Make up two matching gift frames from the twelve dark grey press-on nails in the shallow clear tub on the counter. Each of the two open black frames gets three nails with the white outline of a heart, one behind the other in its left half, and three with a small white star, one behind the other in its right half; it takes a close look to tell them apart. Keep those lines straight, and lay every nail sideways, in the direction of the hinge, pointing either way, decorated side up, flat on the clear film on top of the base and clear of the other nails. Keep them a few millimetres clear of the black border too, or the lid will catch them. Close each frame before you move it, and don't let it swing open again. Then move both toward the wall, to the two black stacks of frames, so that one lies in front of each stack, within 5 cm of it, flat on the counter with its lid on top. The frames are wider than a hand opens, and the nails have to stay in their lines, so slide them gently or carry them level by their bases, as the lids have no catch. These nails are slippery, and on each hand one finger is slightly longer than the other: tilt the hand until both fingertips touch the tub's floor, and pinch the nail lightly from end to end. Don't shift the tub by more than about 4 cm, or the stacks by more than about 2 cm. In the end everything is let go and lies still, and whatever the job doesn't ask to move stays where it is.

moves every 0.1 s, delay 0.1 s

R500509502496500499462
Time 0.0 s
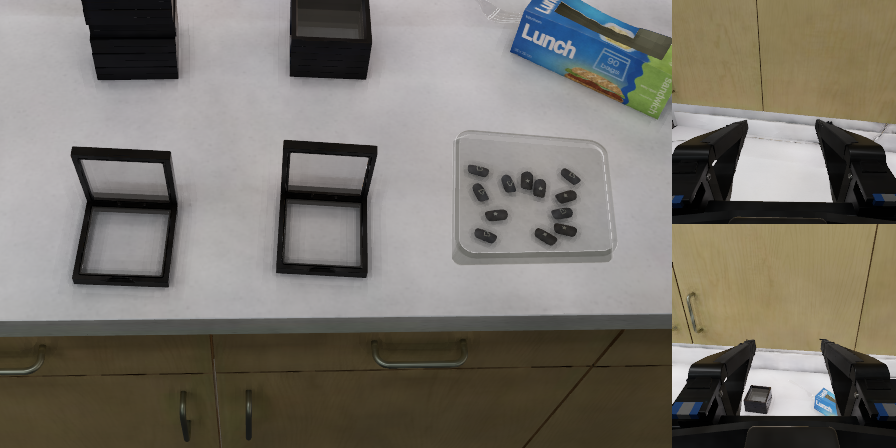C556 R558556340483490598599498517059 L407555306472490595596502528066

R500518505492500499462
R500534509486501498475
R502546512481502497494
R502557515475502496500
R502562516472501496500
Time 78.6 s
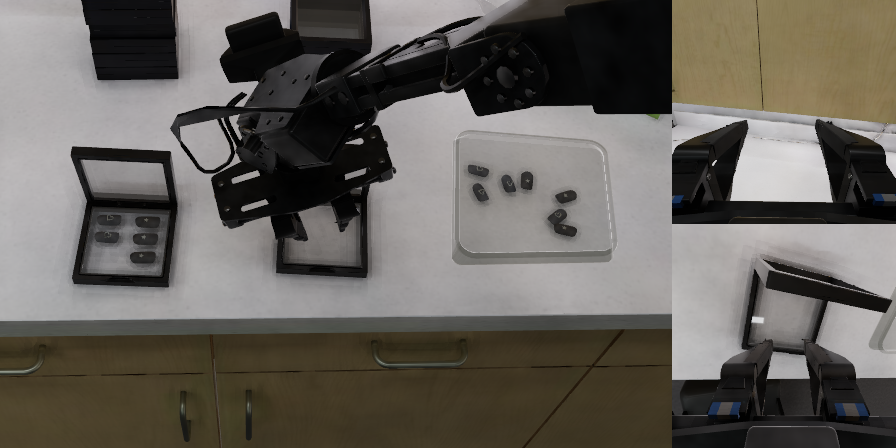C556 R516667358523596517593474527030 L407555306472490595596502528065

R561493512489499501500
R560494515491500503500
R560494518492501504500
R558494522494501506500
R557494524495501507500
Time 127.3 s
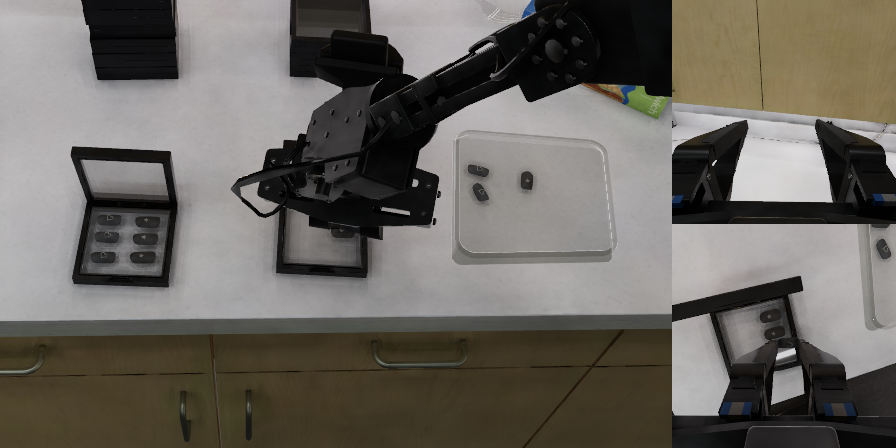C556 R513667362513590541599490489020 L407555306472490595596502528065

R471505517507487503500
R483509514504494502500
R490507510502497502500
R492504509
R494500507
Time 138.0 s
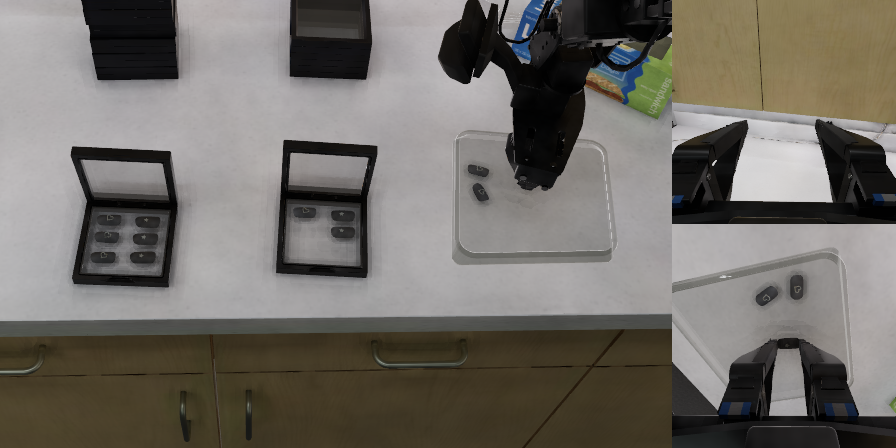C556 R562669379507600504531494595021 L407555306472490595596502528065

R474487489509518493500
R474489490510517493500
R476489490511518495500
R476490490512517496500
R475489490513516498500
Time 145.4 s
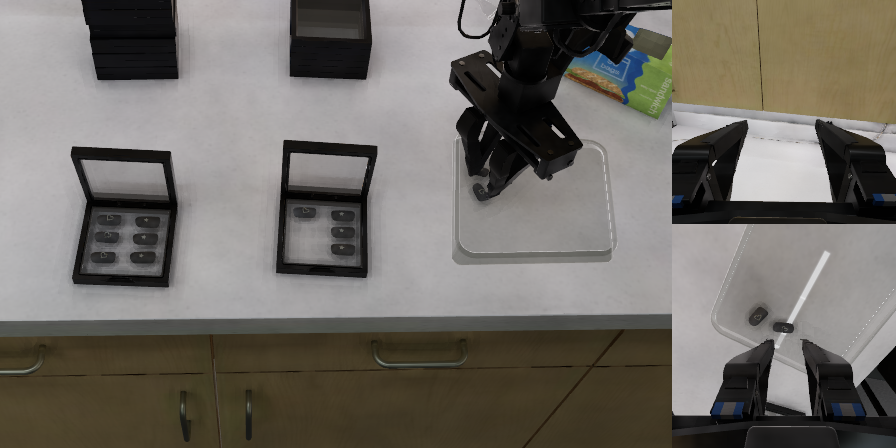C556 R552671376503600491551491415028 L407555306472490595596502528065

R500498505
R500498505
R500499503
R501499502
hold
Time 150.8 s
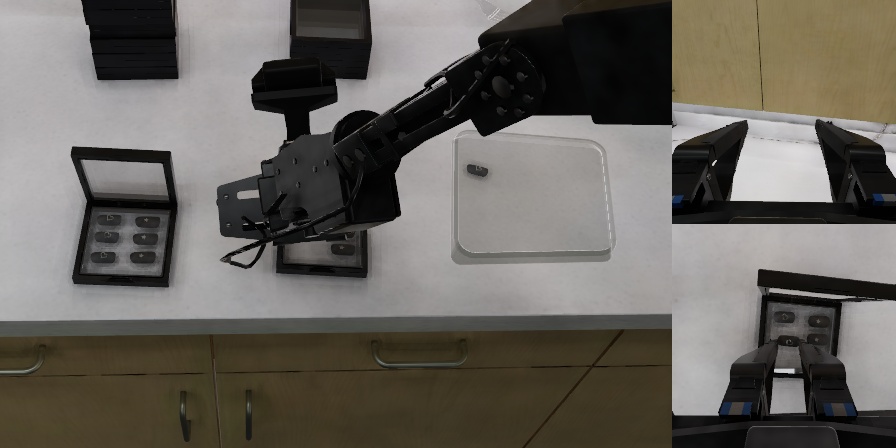C556 R507671361507588547599487510020 L407555306472490595596502528065

R496498503
R497498502
R498498501
R498498501
R498498501
R498498501
R498499501
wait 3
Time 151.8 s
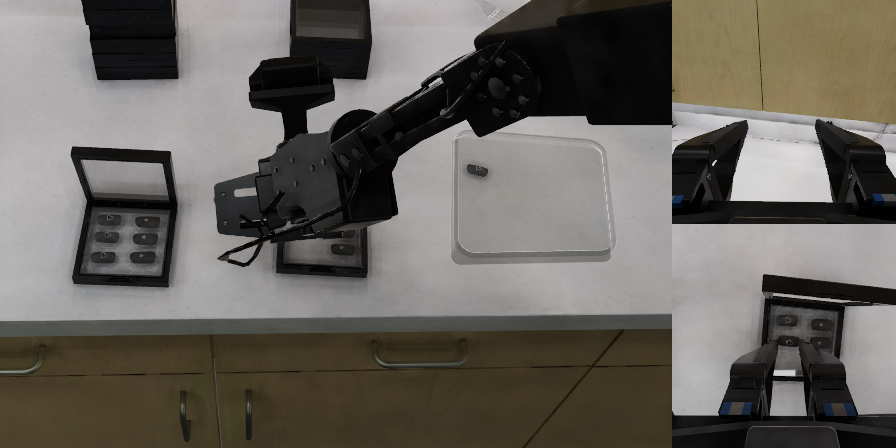C556 R507671362506588547599488510020 L407555306472490595596502528065

hold
R499502499
R499504500
R500506500
R500506500
R500505499
R500503499
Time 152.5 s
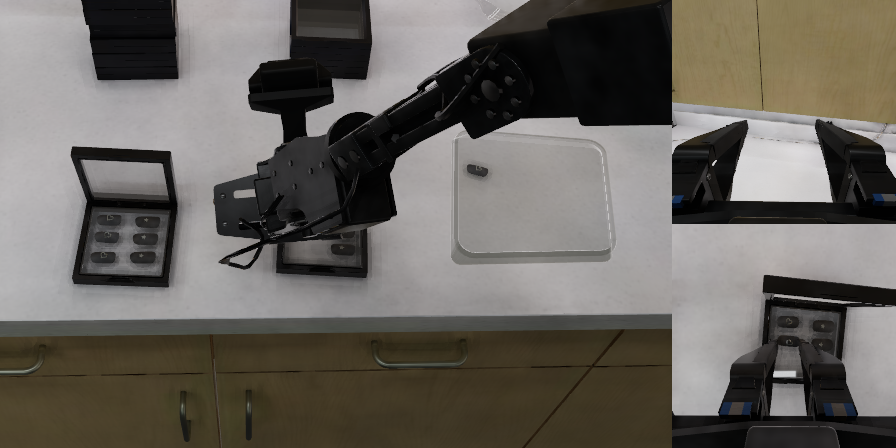C556 R507672362506588547599488510020 L407555306472490595596502528065

R500502499
hold
hold
R500502499500499500514
R500501499500499500507
hold
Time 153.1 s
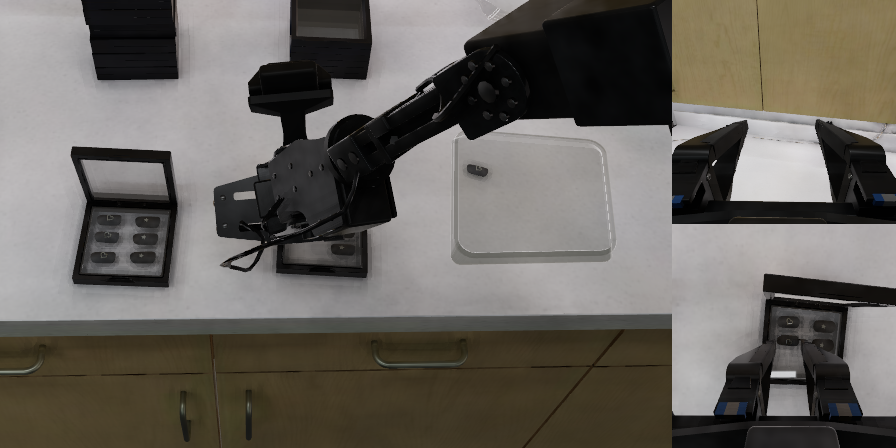C556 R506672362506588548599488510029 L407555306472490595596502528065

hold
hold
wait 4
R500492495
R500484490
R509473486498503497500
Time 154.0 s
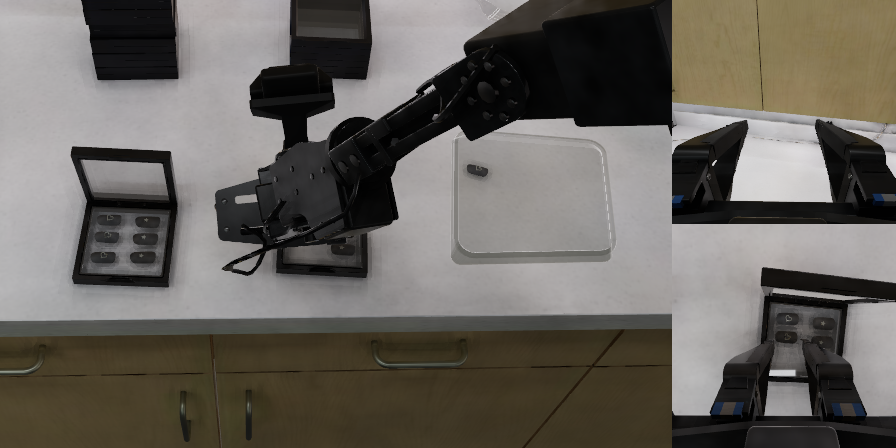C556 R508671359507589546599487510028 L407555306472490595596502528065

R518465484497505495500
R537472488493511493500
R551483494490516491500
R560490507487522493500
R563492518486527495500
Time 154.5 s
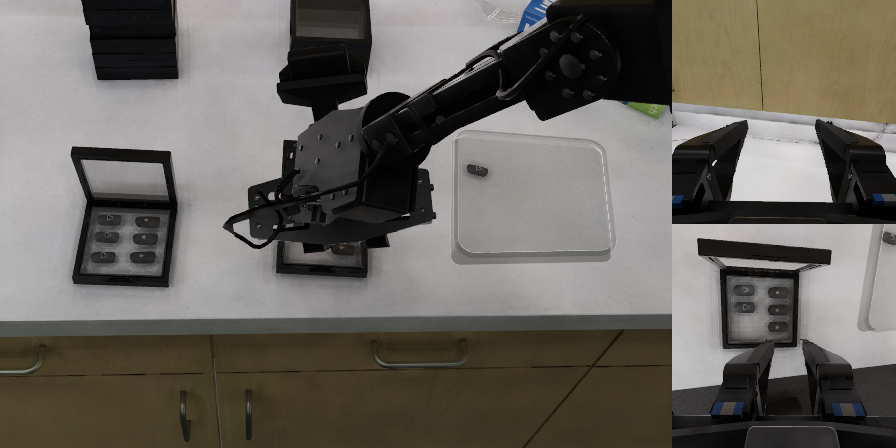C556 R526664355526592528596474495028 L407555306472490595596502528065

R554491534487528501500
R547493543488527506500
R540497549490525510500
R537498552491523513500
R534499554493519516500
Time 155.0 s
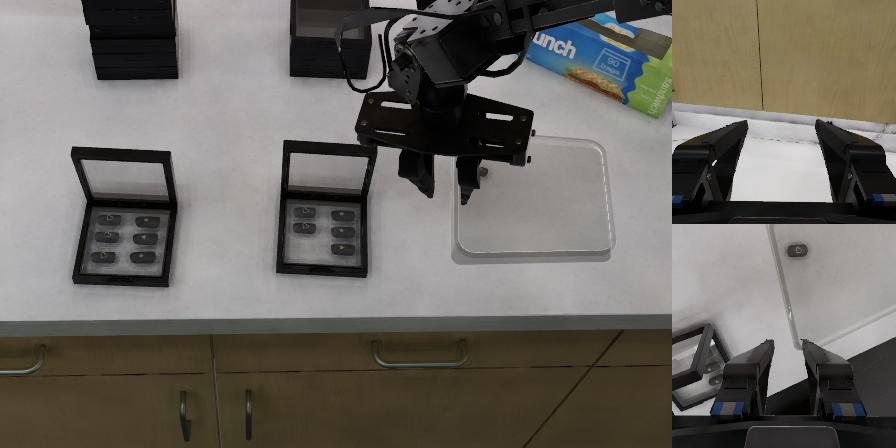C556 R544662371523597503592479467028 L407555306472490595596502528065

R532500554494517518500
R523510540497512514500
R514519526499507509500
R504519514501502504500
R498514510
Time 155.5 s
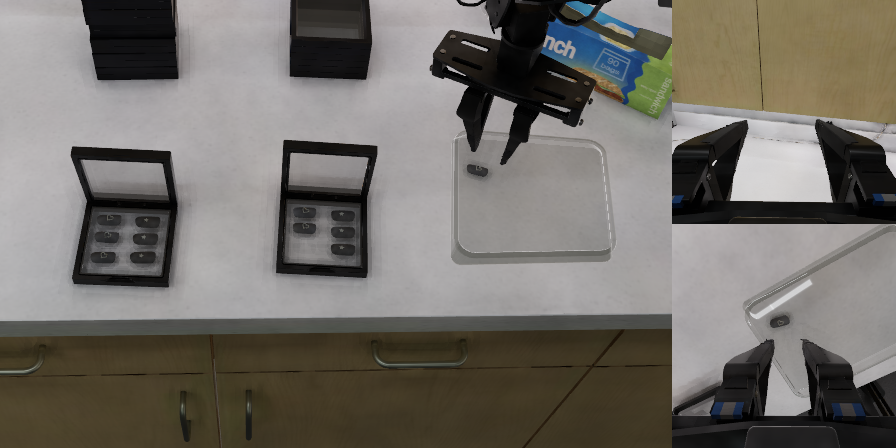C556 R554669384506600494588492454028 L407555306472490595596502528065

R500506509
R500500508
R500497507
R500496507
R500496507
R499496506
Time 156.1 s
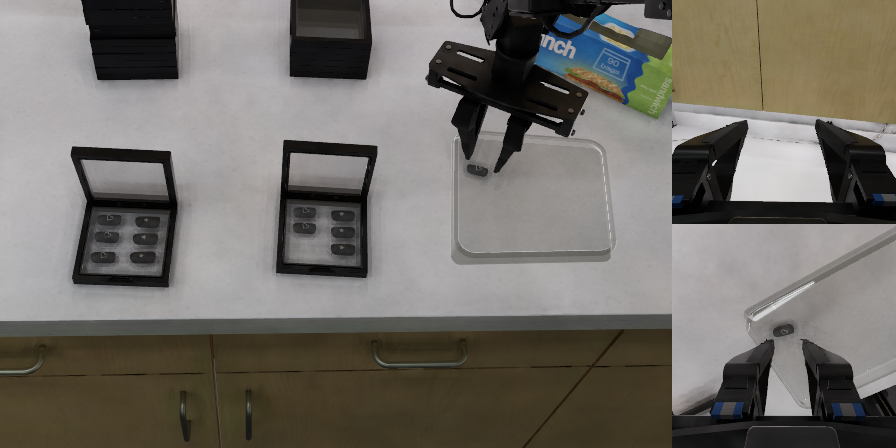C556 R553671385506600494588492454028 L407555306472490595596502528065

R499497505
R500498503
R500498503
hold
hold
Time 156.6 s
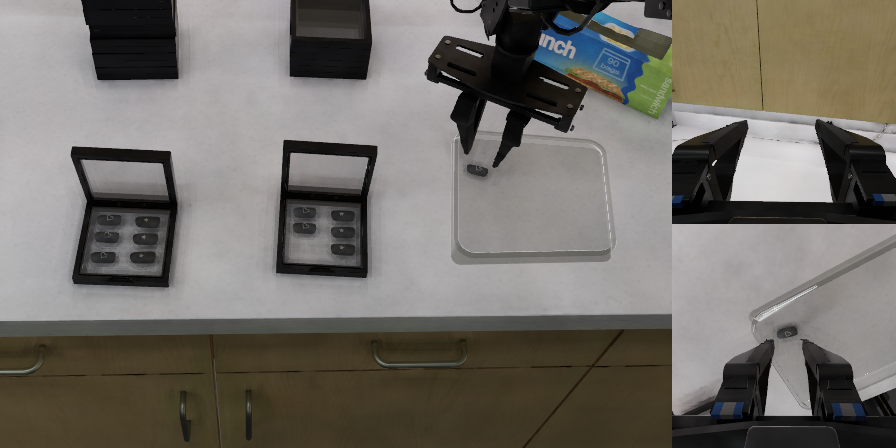C556 R553671386505600496589494454028 L407555306472490595596502528065

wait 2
R502504499
R502509499500502500500
R503509499
R503511497
R503511498
R502511499
R502511499
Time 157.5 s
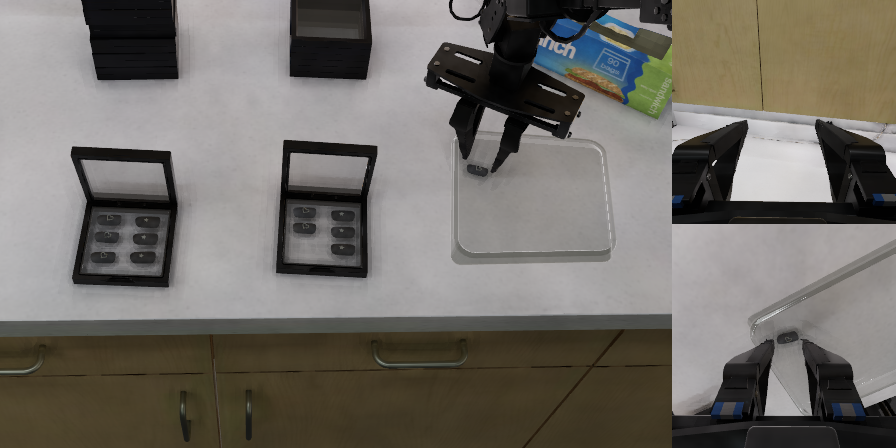C556 R553674386505600496588494454028 L407555306472490595596502528065

R501510499
R502508499
R501507498
R501506498500501500488
R501504499500501500488
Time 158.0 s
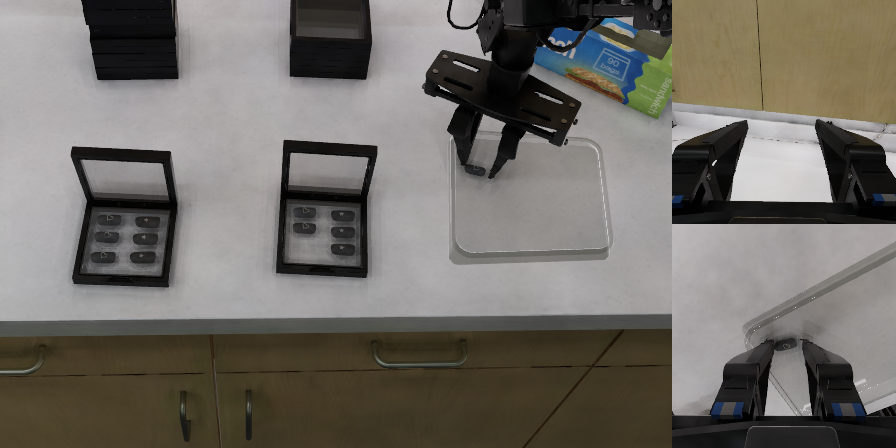C556 R553676386505600496588494454023 L407555306472490595596502528065

R501504498499501500493
R502504497
R502504497
R501505497
R500505496
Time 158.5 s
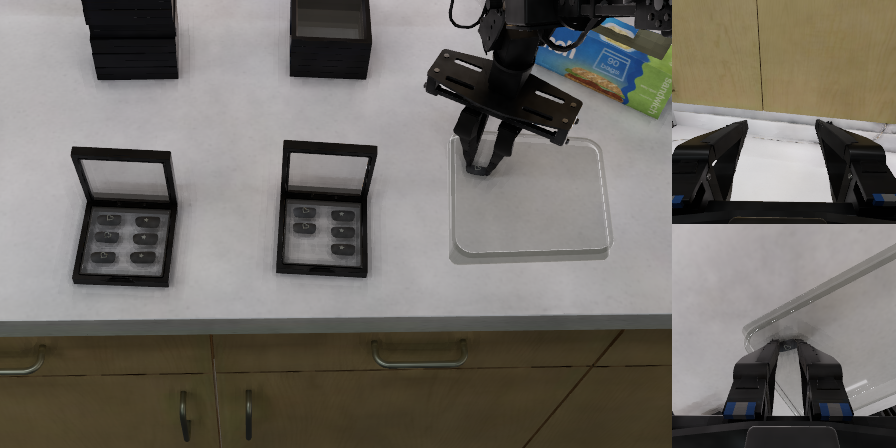C556 R554676386505600496588494453017 L407555306472490595596502528065

R500504497
R500504497
R500504497
R500504497
R500503497
R500503497
R500504497
R500504497
R500503497
R500502497499500500510
R500501497499500500510
R500501497499500500507
R500501498
R498491498
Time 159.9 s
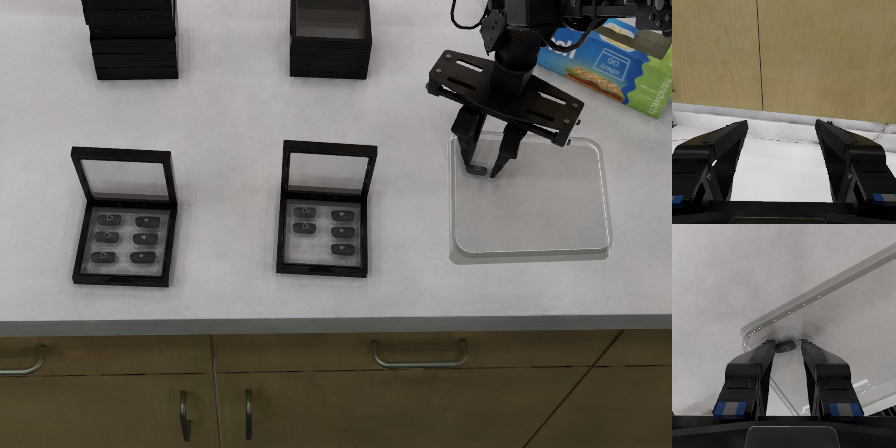C556 R554676386505600496588494453026 L407555306472490595596502528065

R498482499
R497471501
R496461503
R496466506
R497476505
R497485504
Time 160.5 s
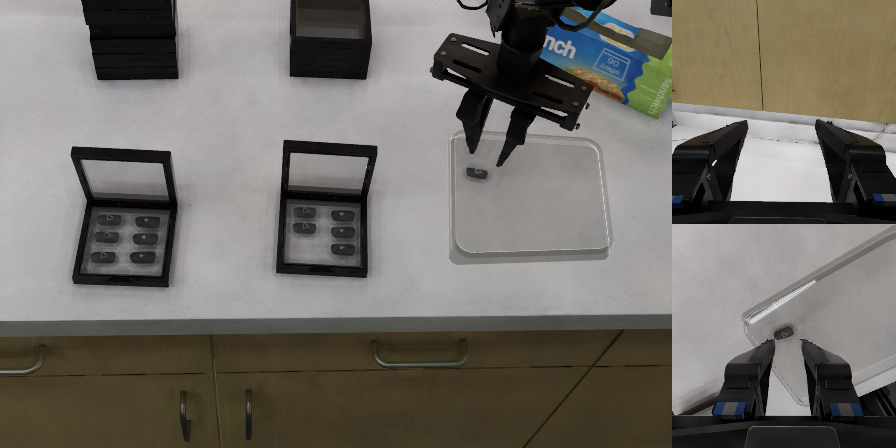C556 R554669385505600493588492453026 L407555306472490595596502528065

R497486504
R497486504
R497487504
R497490504
R498494502
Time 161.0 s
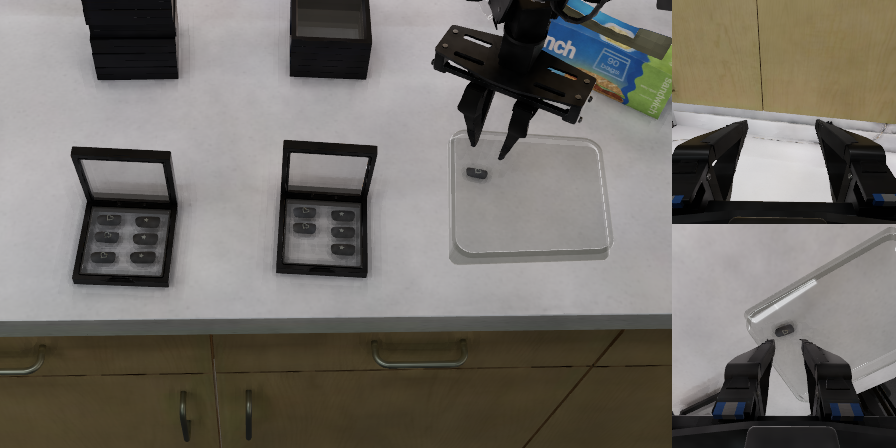C556 R554666386505600495588493452026 L407555306472490595596502528065

R498497500
R499498500
hold
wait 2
R498499499500491500500
R498499498500481499500
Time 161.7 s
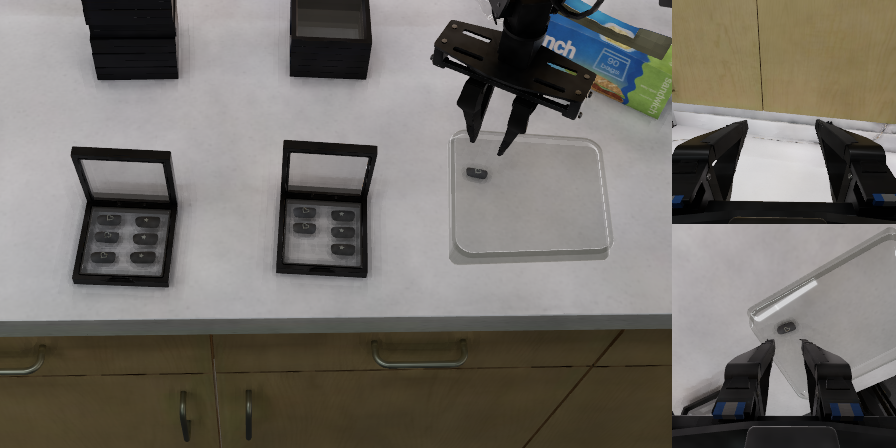C556 R553666386505600495589494456026 L407555306472490595596502528065

R497499497500476499500
R497501496500474499500
R499507497500477499500
R500511499501481499500
R501513500500489500500
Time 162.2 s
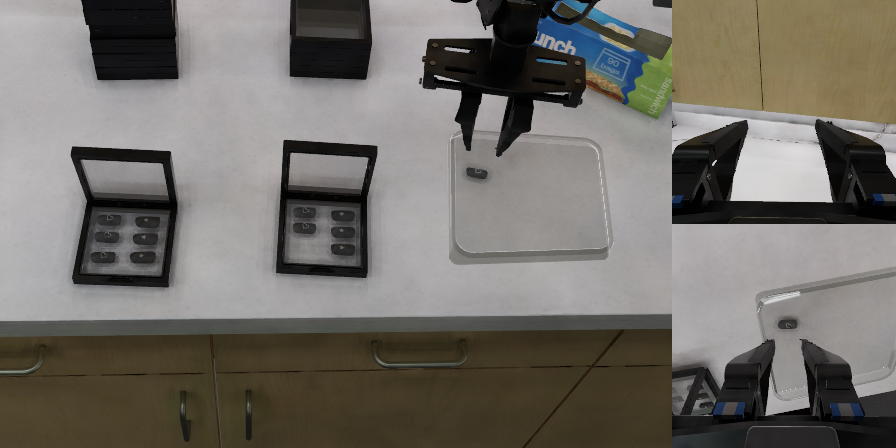C556 R552666385507600499599493491026 L407555306472490595596502528065

R501515499499495500500
R502514497
R503514497
R502511497
R503511497
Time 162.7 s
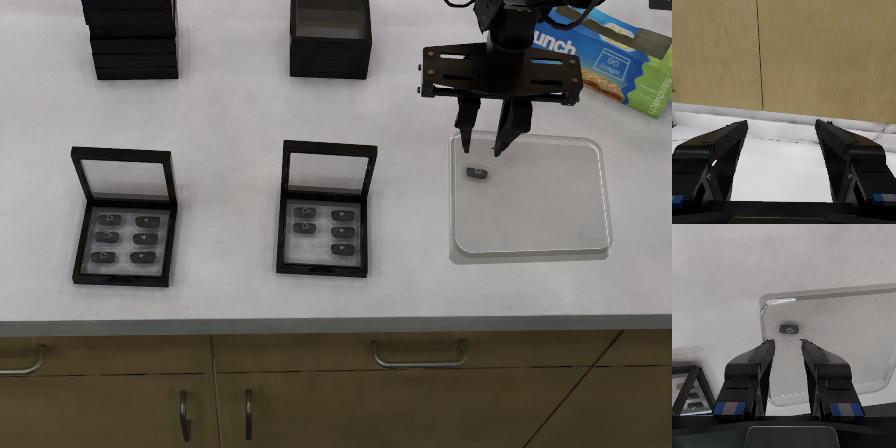C556 R552668386507600500600493495026 L407555306472490595596502528065

R503510497
R502510497
R501507499
R501505500
R501502500
hold
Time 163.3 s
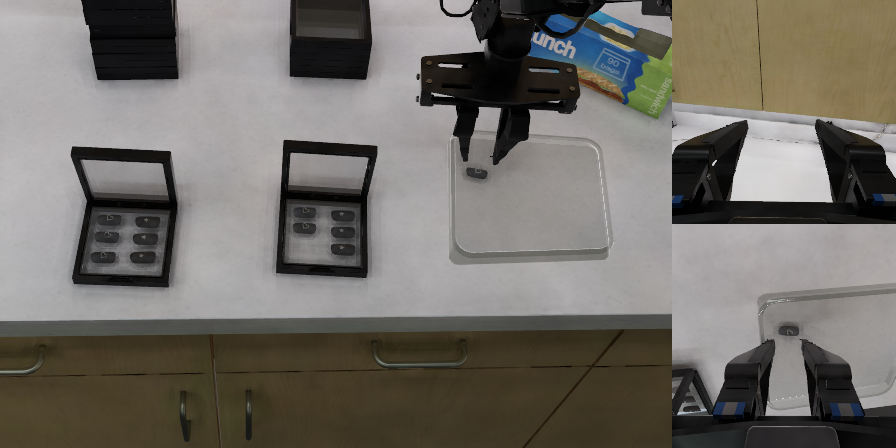C556 R552670385507600498600493496026 L407555306472490595596502528065

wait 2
R502505500500501500500
R503510500500502500500
R504510499
R504508500
R504508500
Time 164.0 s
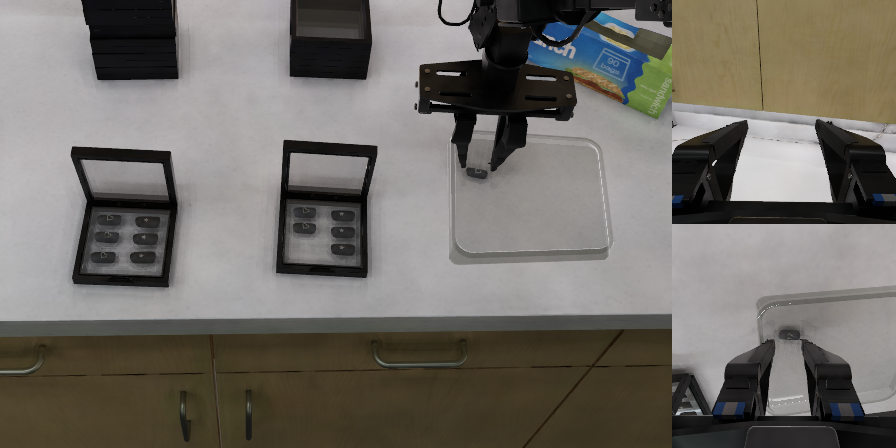C556 R552673385507600498600493496026 L407555306472490595596502528065

R503508500
R503507501
R503508500
R503506500
R503505500
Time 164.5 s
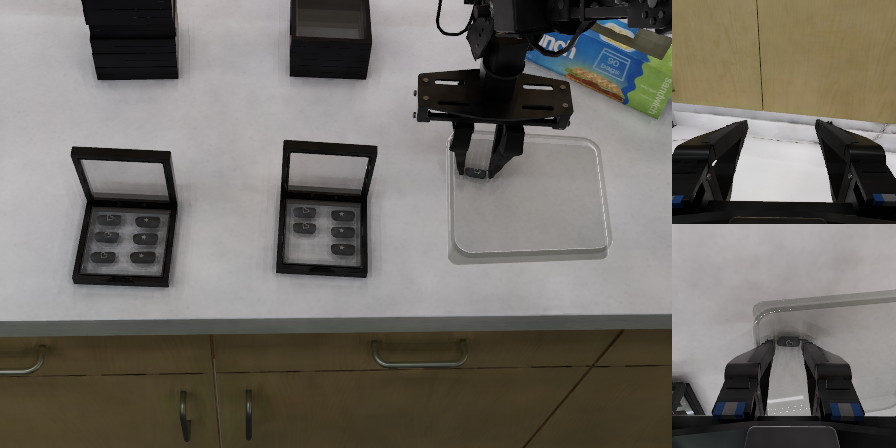C556 R552676385507600498600493495026 L407555306472490595596502528065

R503504500501502500489
R504504499500502500489
R504503498500501499493
R505504497
R505503498
